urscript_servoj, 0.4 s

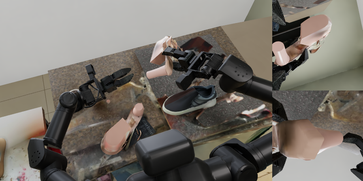R joints 37 -100 -55 -132 -1 17 41, 530 -208 244, 77 36 -53, 37 43 82, 59. L joints -63 34 -55 -75 132 48 -25, 519 -62 223, 9 -96 26, -34 21 92, 95. Camera -81 129 1017, 52 -16 -84, -30 -95 0
servoj([0.6440, -1.7416, -0.9633, -2.3098, -0.0256, 0.2932, 0.7079]) # right
rq_move(96) # right
servoj([-1.0973, 0.6011, -0.9612, -1.3070, 2.2983, 0.8424, -0.4370]) # left
rq_move(0) # left

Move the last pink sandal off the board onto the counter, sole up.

servoj([0.6913, -1.5989, -0.9373, -2.3505, 0.0138, 0.1486, 0.4223]) # right
rq_move(205) # right
servoj([-1.1045, 0.4703, -0.9532, -1.1466, 2.7707, 0.8616, -0.0088]) # left
